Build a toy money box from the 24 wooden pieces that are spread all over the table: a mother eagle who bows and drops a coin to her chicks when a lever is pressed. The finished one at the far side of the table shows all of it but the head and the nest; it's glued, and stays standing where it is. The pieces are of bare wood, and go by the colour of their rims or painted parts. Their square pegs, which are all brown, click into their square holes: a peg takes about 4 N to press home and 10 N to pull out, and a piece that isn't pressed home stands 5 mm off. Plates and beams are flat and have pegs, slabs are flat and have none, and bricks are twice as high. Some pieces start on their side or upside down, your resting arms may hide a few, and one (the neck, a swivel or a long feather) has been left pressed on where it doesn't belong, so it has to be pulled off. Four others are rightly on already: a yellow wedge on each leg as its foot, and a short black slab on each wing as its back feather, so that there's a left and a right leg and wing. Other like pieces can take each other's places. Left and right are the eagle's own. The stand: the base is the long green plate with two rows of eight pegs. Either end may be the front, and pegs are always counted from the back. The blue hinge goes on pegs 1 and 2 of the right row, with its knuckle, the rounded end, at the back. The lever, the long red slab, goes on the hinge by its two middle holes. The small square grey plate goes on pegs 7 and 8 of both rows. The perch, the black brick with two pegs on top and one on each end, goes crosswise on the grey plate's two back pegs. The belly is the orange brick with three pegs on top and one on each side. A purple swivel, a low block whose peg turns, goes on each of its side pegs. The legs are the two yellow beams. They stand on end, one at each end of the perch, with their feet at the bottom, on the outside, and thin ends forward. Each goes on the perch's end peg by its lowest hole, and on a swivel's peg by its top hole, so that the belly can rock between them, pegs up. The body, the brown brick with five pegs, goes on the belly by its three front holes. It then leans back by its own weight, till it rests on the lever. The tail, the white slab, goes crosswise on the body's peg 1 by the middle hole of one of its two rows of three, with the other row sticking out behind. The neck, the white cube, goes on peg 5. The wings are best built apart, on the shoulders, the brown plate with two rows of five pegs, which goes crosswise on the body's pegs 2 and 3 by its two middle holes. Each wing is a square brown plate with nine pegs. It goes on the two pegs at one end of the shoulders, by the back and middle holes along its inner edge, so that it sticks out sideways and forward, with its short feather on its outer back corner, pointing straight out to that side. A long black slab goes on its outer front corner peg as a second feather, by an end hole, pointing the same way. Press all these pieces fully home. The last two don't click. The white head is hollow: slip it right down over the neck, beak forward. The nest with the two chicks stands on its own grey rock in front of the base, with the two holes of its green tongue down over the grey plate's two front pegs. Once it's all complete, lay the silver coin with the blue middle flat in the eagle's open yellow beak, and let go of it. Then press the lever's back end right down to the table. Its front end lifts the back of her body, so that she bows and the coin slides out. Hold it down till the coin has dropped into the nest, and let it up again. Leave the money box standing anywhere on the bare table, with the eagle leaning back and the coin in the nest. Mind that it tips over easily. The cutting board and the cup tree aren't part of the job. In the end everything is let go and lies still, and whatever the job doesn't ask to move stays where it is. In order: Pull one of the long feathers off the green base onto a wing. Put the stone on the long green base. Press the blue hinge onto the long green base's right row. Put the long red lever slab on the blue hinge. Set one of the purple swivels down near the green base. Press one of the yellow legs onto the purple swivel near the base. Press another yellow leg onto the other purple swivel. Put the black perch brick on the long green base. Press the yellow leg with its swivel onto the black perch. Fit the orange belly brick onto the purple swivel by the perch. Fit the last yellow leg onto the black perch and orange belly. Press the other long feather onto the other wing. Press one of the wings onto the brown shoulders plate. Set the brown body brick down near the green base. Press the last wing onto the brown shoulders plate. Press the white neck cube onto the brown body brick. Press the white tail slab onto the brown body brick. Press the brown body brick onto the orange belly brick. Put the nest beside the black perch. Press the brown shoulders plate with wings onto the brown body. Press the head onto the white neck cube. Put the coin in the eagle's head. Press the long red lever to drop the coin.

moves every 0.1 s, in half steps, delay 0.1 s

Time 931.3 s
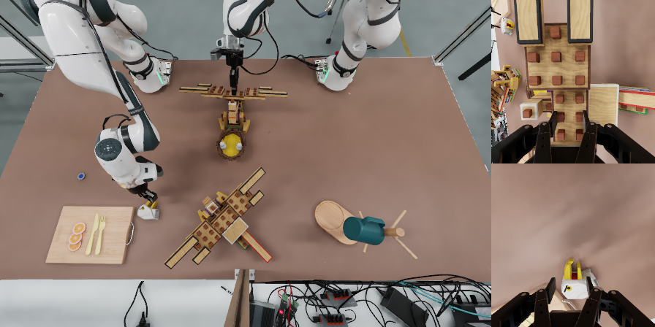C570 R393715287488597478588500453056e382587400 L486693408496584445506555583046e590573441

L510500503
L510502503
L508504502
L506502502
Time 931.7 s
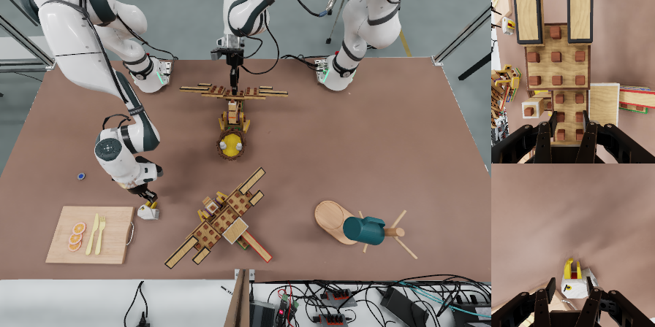C570 R393715287488597478588500453056e382587400 L486692408496583445506555583046e590573442

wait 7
L494504496498500500490
L490508493
L488510493
L486514491
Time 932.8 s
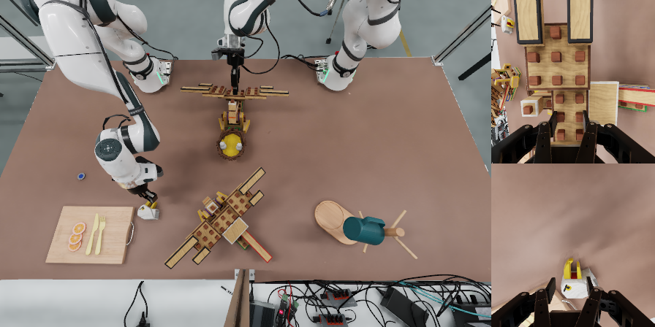C570 R393715287488597478588500453056e382588399 L487693408496584445506555583046e590572442

L485518487
L485522485
L485524485
L485524485
L483522487
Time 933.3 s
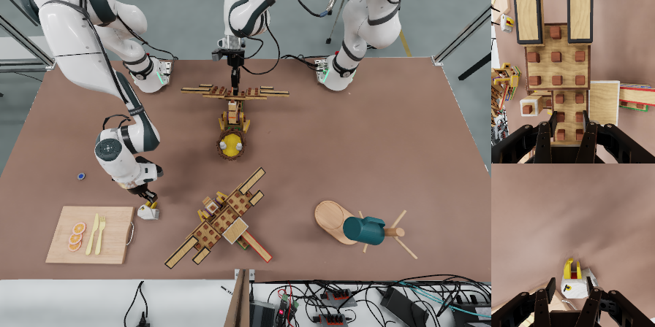C570 R393715287488597478588500453056e382588399 L488693407497584445506555583046e590573441

L481518489
L481516489
L479514489
L479514489
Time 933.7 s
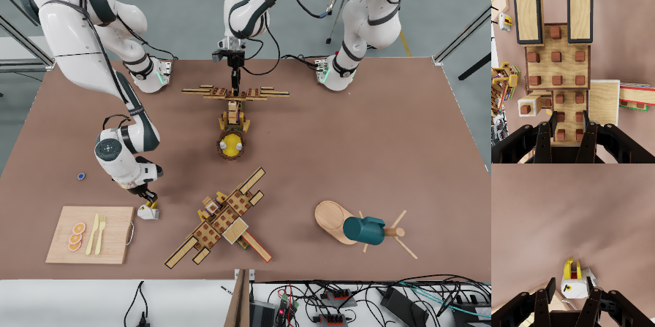C570 R393715287488597478588500453056e382588399 L488694407497584445506555583046e590573441

L480514491
L480512495
L482506499
L488502501
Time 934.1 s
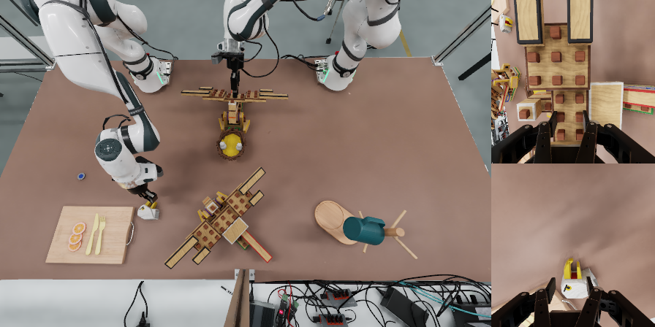C570 R393715287488597478588500453056e382588399 L487696405497583445507555583046e588574440

L494496504
L498494504
L502494504
L504496502
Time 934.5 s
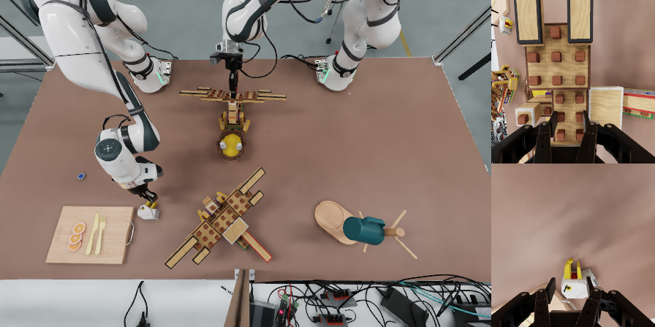C570 R393715287488597478588500453056e382588399 L485696406496583445506555583046e587575439

L506496500
L506496498
L506496498
L506496498
L506496498
L506496500
L506496500
L506496500
L506496500
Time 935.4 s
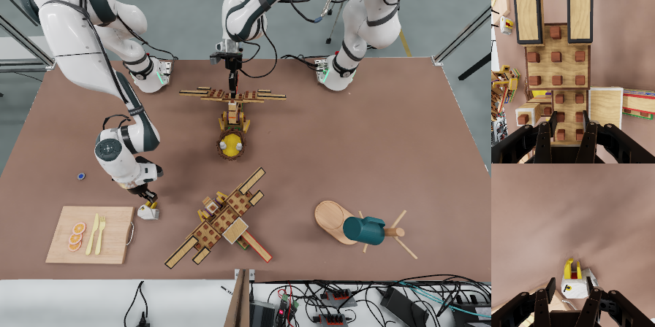C570 R393715287488597478588500453056e382588399 L485696406496583445506555583046e587575440

L506498500
L506500500
L506502500
L506502500
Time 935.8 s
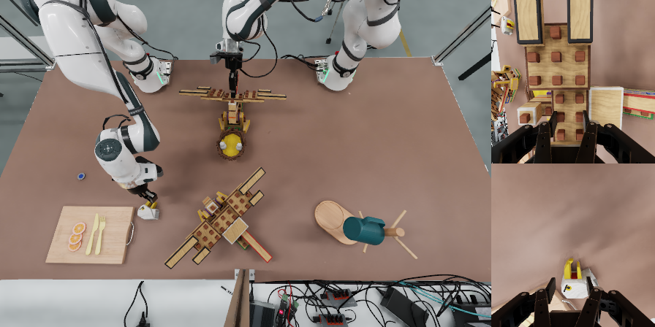C570 R393715287488597478588500453056e382588399 L485696406496583445506556583046e588574440

hold
hold
hold
hold
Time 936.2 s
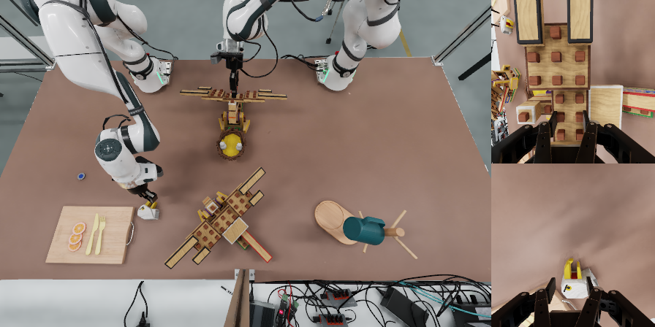C570 R393715287488597478588500453056e382588399 L486696406496583444506556583046e588574440

hold
L498502498
L498504498
L498506496
L498508496
L498508498
L498508498
L496506500
L496506500
L496506500
L496506500
L496506500
L494506500
L494506500
L494506502
L496506502
L496506502
L496506500
